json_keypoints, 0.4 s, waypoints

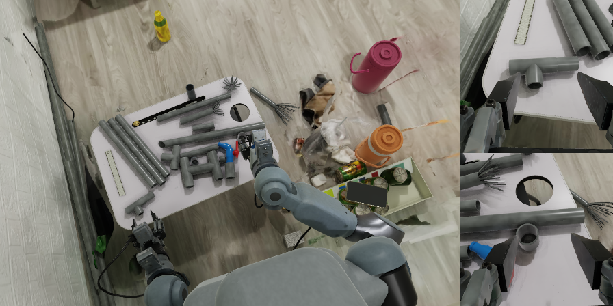R 454 -140 335, 69 -9 -72, -14 -99 -1, 53. L 315 262 324, 79 16 -59, 21 -98 2, 55. Camera 125 40 1393, 27 -9 -96, -31 -95 0
{"right": {"points": [371.3, -129.1, 421.4, 458.7, -103.9, 335.1, 448.5, -176.1, 334.5]}, "left": {"points": [219.8, 243.4, 395.1, 322.8, 225.5, 325.2, 307.2, 299.1, 323.8]}}

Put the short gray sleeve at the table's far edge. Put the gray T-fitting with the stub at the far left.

{"right": {"points": [386.0, -99.7, 416.7, 471.2, -85.5, 327.4, 457.7, -147.9, 327.5]}, "left": {"points": [235.2, 247.9, 388.1, 330.7, 243.4, 308.4, 311.2, 306.2, 308.7]}}
